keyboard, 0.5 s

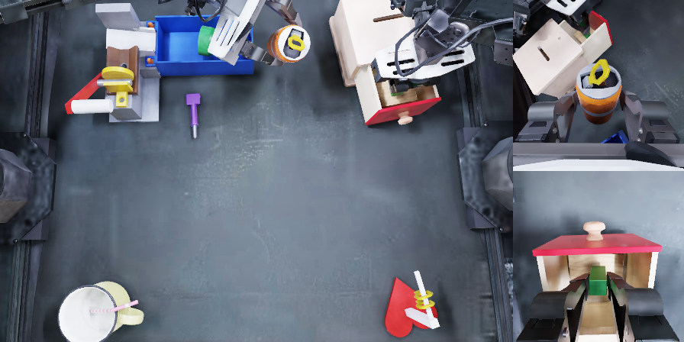R 253 667 273, -3 100 1, -98 -2 -18, 17. L 46 581 310, 65 76 -9, -47 30 -83, 53. Camera 744, 0 98 18, 100 0 0

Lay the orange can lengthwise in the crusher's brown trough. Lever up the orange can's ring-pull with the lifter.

R> f1 z21 L> d24 f4 s32 k12 q2 x41
